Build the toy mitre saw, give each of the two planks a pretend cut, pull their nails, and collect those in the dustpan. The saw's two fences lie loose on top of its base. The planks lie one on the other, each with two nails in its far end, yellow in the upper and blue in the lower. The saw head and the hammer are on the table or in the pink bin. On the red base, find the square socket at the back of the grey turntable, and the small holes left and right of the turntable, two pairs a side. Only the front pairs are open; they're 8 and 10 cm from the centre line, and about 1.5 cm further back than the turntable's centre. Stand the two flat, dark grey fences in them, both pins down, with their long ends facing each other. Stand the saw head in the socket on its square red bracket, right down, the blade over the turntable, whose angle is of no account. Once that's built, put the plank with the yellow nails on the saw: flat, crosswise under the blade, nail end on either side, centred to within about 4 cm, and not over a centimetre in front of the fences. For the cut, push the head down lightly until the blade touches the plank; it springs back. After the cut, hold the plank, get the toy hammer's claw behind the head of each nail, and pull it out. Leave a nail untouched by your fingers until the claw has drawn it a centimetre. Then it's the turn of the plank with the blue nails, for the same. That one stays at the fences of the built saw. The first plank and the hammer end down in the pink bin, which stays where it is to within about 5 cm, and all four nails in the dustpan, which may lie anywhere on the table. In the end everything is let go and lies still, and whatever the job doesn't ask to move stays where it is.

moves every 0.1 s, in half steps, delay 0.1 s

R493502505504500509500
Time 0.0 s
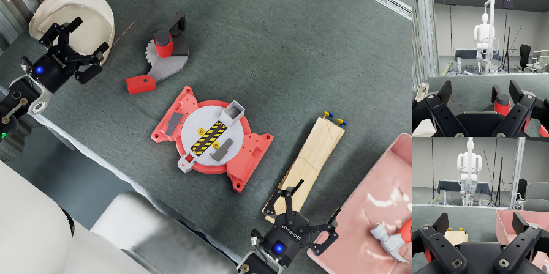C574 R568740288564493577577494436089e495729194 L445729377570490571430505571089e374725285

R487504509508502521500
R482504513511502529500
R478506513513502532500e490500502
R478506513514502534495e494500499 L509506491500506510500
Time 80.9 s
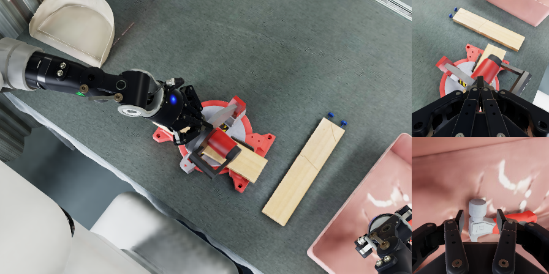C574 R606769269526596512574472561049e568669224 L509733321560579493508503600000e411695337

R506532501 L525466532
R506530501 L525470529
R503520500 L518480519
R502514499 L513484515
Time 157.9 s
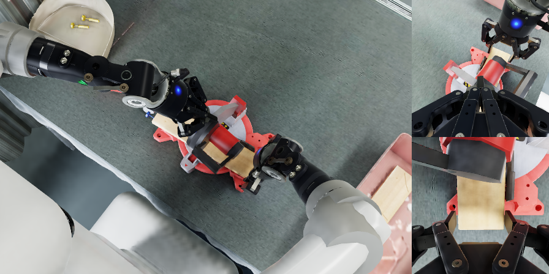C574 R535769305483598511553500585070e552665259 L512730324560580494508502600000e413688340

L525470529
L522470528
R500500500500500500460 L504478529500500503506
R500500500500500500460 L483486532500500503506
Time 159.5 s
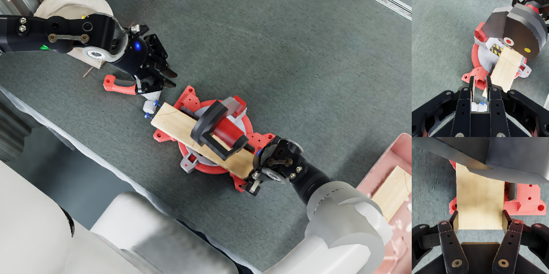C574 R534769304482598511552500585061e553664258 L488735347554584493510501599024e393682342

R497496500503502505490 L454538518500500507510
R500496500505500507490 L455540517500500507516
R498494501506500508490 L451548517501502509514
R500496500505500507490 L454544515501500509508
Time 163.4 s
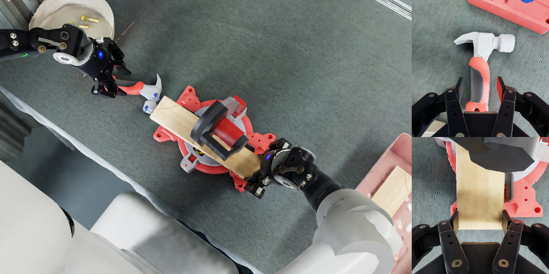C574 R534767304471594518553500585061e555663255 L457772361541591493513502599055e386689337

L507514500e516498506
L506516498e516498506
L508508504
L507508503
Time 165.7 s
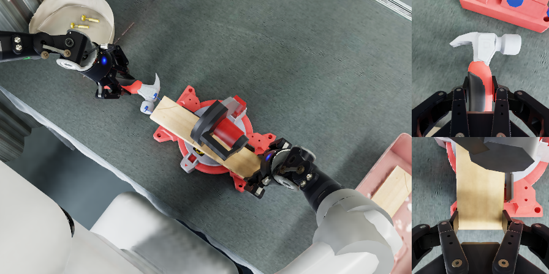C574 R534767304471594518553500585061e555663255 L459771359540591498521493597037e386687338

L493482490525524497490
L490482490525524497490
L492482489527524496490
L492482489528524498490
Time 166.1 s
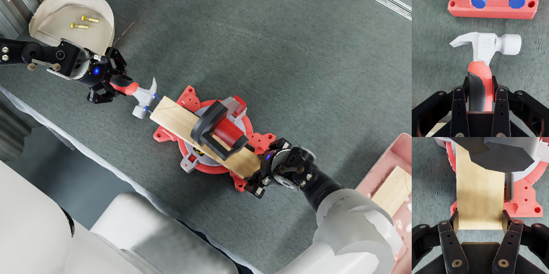C574 R534767304471594518553500585061e555663255 L457768357543590509538473589037e380684338

L491484487526524499490
L491484487526524499490
L489484488525524497490
L489484488525524497490
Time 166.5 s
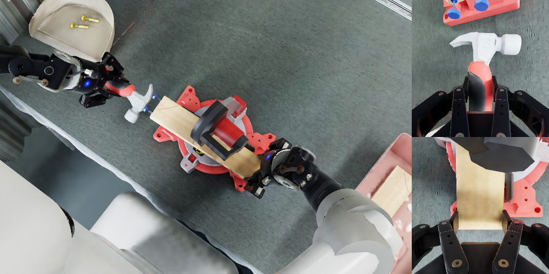C574 R534767304471594518553500585061e555663255 L455764355547586519552455573037e375681337

L490484490526524499490
L494484487526524499490
L498488487522520499490
L501490484516516498490
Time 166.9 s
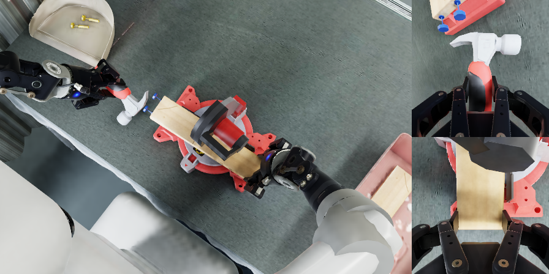C574 R534767304471594518553500585061e555663255 L453761352552581527563442552037e372679336

L511494485510510498490
L514500485504504499490
L517502486503504500490
L512502489
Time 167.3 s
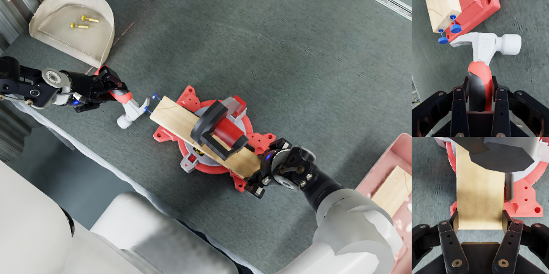C574 R534767304471594518553500585061e555663255 L455760350554579529566439544037e372680336

L510502490
L511502492
L513502491
L513502491
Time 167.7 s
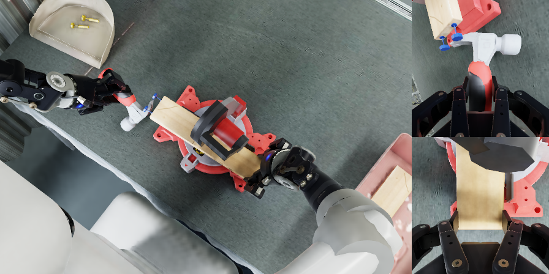C574 R534767304471594518553500585061e555663255 L457761348554579529566438543037e373681336

L507502493
L502500496
hold
hold
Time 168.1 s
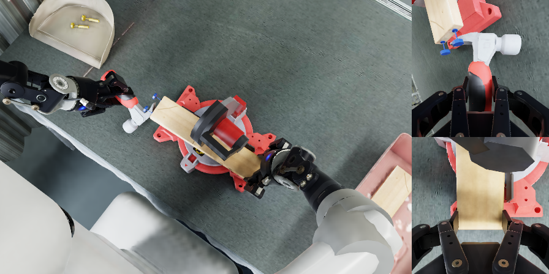C574 R534767304471594518553500585061e555663255 L458761347555579529566438543037e374682336

hold
L505496504
L510492508500498503490
L512490511
L512490511
L507494510
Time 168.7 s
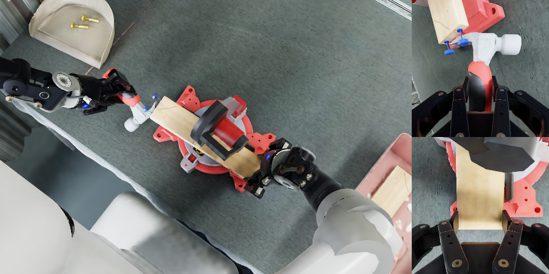C574 R534767304471594518553500585061e555663255 L460760348553580529567440543037e375681337

L507496510
L507496510
L509494509
L503496508
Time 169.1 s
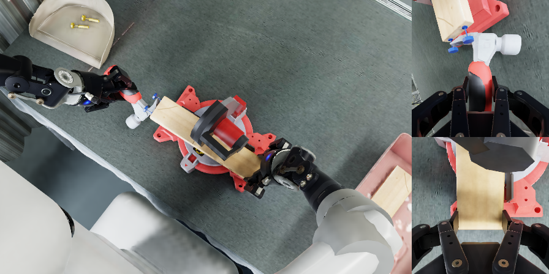C574 R534767304471594518553500585061e555663255 L461759350553580529567440543037e376681337

L496498508
L490498510
L488496511
L489496512
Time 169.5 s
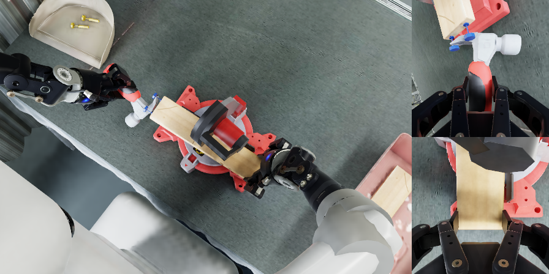C574 R534767304471594518553500585061e555663255 L460759350553580529567440544037e375680337

L489496512
L491498511
L492498510
L495498506
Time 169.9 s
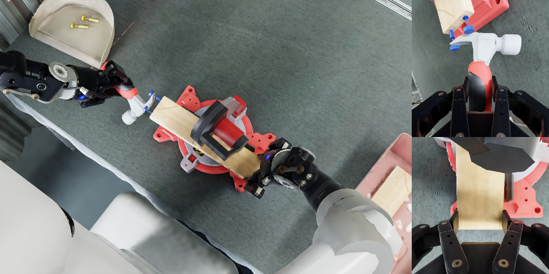C574 R534767304471594518553500585061e555663255 L458758352553580529567440544037e374679337

L496500505
L498500504
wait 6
L503500500
L505500497
L505504494
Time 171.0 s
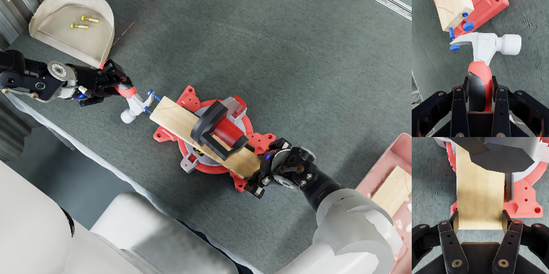C574 R534767304471594518553500585061e555663255 L458758353553579529567439543037e373679337

L505506489
L498512484
L496514481
L490512483
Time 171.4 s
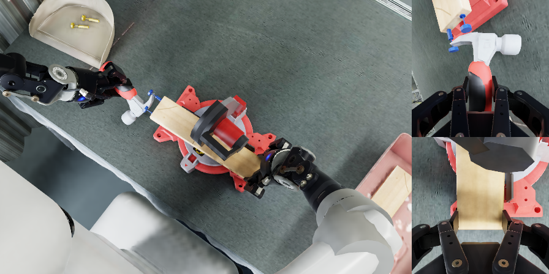C574 R534767304471594518553500585061e555663255 L457759351553579530566439543037e374680336

L488510486
L483508490
L480504489
L477500482
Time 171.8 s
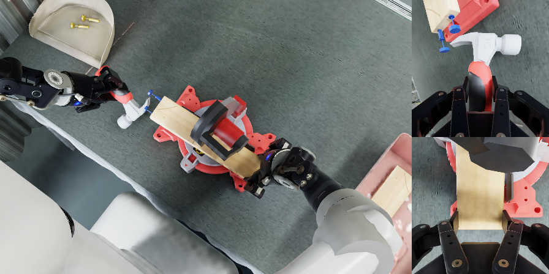C574 R534767304471594518553500585061e555663255 L454761350553579530566439543037e372680336

L477498475
L484500467
L490502465
L497502475
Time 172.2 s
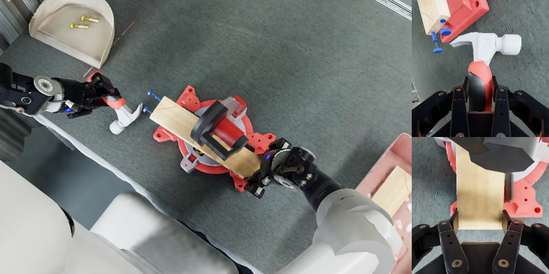C574 R534767304471594518553500585061e555663255 L450761345553579530566439543037e368679334

L503502480
L509500481
L511502478
L508502484
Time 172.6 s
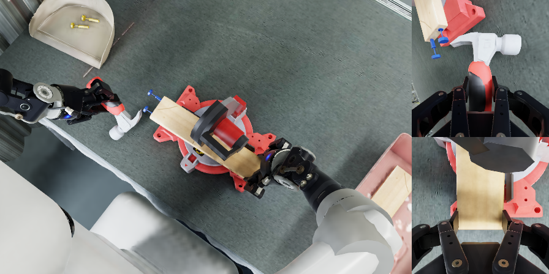C574 R534767304471594518553500585061e555663255 L451761342553579530567439543037e368680334

L510502486
L512502486
L516502484
L512502486
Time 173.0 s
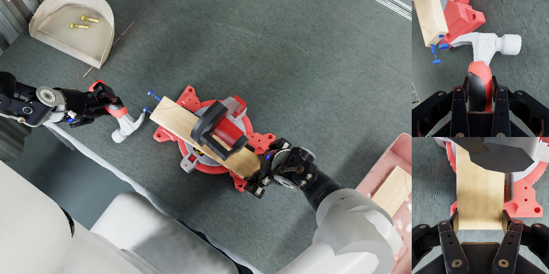C574 R534767304471594518553500585061e555663255 L452761341553579530567439543037e370681334

L508502490
L504500492
L503500493
L503500493
L503500493
L503500493
hold
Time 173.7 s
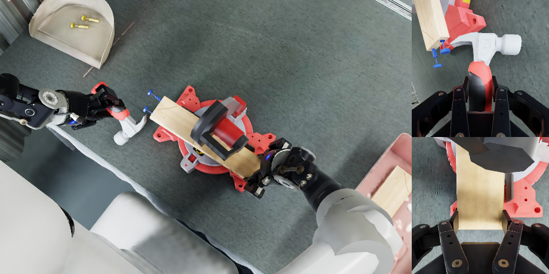C574 R534767304471594518553500585061e555663255 L453761339553579530567439543037e371682334

hold
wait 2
L505496504499502498490
L509492509
L508492514
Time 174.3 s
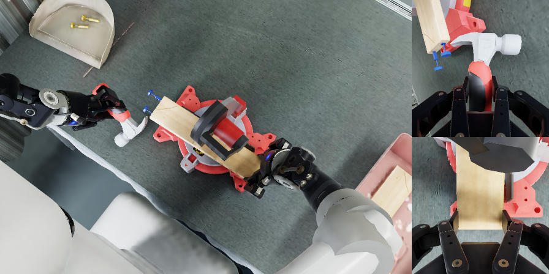C574 R534767304471594518553500585061e555663255 L454761339554579528567439543037e371682334

L506492513
L507494510
L508496511
L505498511
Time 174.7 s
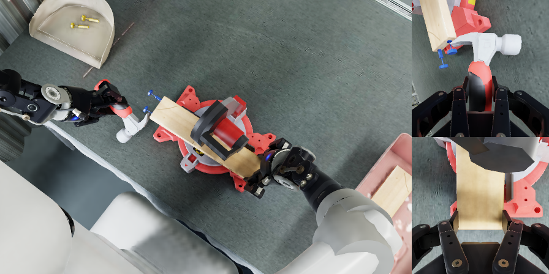C574 R534767304471594518553500585061e555663255 L456760341554579528567439543037e371681335

L504496509
L499496508
L495496511
L491498511
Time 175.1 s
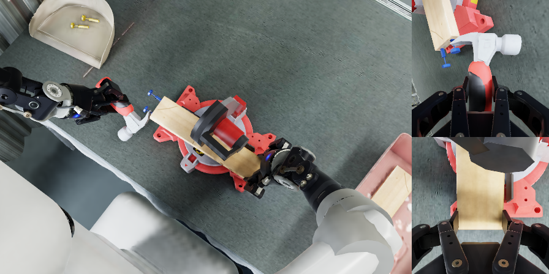C574 R534767304471594518553500585061e555663255 L456759342554579528567439543037e371681335

L489498512
L488498514
L486498515
L488498514
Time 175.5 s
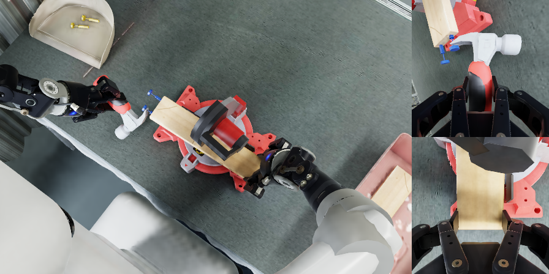C574 R534767304471594519553500585061e555663255 L454759343554579527567439543037e370679335

L489498512
L492498510
L494498509
L496500508
